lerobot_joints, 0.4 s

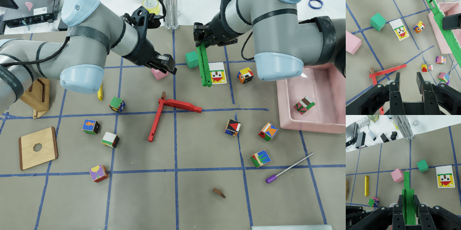R joints 94 -80 96 -133 -71 11, 634 -99 302, 38 36 -85, 4 -93 -38, 24. L joints -99 -106 -95 -56 59 13, 579 7 253, 10 -54 -83, -46 -77 44, 34. Camera 177 -20 801, 41 3 -91, -2 -100 -4
{"right_j1.pos": 94.5, "right_j2.pos": -79.8, "right_j3.pos": 96.0, "right_j4.pos": -132.7, "right_j5.pos": -70.8, "right_j6.pos": 11.1, "right_grip.pos": 27, "left_j1.pos": -99.4, "left_j2.pos": -105.8, "left_j3.pos": -95.3, "left_j4.pos": -56.0, "left_j5.pos": 59.0, "left_j6.pos": 13.2, "left_grip.pos": 39}

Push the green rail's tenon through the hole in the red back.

{"right_j1.pos": 94.5, "right_j2.pos": -79.8, "right_j3.pos": 96.0, "right_j4.pos": -132.7, "right_j5.pos": -70.8, "right_j6.pos": 11.1, "right_grip.pos": 0, "left_j1.pos": -98.7, "left_j2.pos": -101.9, "left_j3.pos": -100.2, "left_j4.pos": -53.7, "left_j5.pos": 54.8, "left_j6.pos": 9.3, "left_grip.pos": 39}
